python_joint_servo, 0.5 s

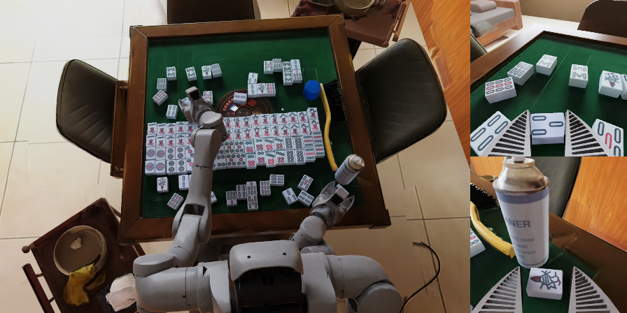R joints -102 8 -13 -151 17 -34 -58, 308 -342 34, 55 -57 -61, -72 -69 0, 72. L joints 27 -10 9 -80 -23 43 50, 735 198 30, 72 33 -62, 42 -91 -1, 50. Camera -36 54 1284, 38 -2 -93, -7 -100 -1
right.servo_j([-1.773, 0.138, -0.220, -2.640, 0.302, -0.598, -1.021])
right.gripper.move(0.072)
left.servo_j([0.467, -0.181, 0.160, -1.397, -0.401, 0.757, 0.869])
left.gripper.move(0.050)

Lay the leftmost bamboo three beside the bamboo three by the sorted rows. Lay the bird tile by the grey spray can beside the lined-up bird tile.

right.servo_j([-1.761, 0.140, -0.209, -2.626, 0.306, -0.599, -1.012])
right.gripper.move(0.037)
left.servo_j([0.467, -0.178, 0.160, -1.400, -0.401, 0.757, 0.865])
left.gripper.move(0.037)
